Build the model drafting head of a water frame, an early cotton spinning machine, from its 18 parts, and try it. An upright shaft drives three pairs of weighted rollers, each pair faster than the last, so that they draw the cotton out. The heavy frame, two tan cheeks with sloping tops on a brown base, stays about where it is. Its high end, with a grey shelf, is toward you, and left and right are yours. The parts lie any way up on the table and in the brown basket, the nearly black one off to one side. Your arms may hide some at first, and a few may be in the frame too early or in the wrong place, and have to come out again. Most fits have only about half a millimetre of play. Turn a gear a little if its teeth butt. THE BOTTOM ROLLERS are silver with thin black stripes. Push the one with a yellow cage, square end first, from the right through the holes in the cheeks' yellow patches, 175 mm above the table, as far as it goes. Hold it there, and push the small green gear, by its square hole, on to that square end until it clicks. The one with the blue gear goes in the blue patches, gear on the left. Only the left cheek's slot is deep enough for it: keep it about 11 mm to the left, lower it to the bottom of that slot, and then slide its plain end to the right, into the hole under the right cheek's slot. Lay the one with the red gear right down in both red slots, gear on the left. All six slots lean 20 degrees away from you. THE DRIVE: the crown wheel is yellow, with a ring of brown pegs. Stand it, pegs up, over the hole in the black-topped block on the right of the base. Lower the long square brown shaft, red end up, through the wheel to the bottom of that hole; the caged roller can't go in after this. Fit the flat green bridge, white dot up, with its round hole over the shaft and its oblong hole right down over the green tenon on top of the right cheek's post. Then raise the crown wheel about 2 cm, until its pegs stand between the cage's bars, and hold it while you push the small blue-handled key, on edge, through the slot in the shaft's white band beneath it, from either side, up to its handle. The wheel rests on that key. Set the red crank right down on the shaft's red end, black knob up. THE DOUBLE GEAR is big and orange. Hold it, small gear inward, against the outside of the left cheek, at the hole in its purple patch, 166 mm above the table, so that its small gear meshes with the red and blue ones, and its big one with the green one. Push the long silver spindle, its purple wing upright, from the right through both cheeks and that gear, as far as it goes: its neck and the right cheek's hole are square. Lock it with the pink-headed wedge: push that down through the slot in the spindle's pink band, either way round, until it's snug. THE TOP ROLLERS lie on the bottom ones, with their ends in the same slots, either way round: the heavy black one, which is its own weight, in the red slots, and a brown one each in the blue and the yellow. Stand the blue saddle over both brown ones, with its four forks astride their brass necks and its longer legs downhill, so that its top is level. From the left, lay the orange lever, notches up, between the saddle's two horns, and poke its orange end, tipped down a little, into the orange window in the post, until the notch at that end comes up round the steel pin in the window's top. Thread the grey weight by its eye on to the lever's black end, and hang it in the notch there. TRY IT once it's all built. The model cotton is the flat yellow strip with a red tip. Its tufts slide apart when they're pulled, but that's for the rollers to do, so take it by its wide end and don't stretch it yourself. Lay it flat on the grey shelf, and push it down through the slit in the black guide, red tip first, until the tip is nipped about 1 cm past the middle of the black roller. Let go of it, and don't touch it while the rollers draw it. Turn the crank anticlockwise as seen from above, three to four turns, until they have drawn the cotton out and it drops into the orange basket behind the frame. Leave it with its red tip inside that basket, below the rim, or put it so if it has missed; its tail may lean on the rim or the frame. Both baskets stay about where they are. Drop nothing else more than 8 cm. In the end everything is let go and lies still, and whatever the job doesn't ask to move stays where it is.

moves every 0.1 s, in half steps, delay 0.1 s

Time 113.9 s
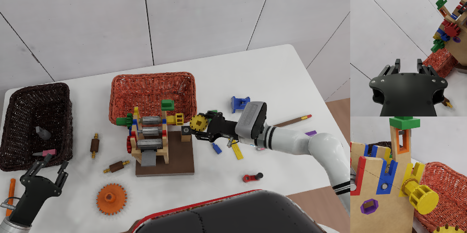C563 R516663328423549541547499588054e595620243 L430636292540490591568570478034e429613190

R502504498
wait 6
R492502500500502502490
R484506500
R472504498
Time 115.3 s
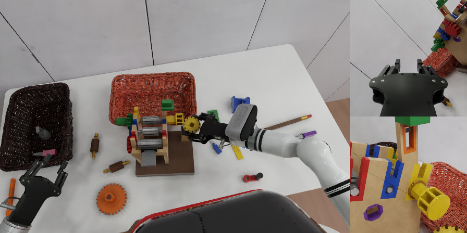C563 R510665327423549541548501588054e594621243 L430636292540490591568570478034e429613190

R487496503
R482496500
R482496500
R488496499e510496508
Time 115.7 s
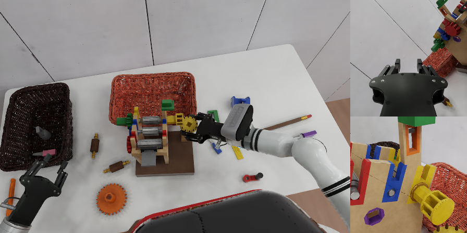C563 R507665327424549542548500588054e594621244 L430636292540490591568570478034e429613190

R494496501e512494509
R501500504
R500502502
hold
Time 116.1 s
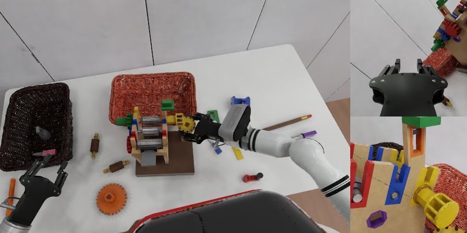C563 R507665327424549542548499588054e595620245 L430636292540490591568570478034e429613190

hold
hold
hold
R498500500500500502514
R500500500500500502506
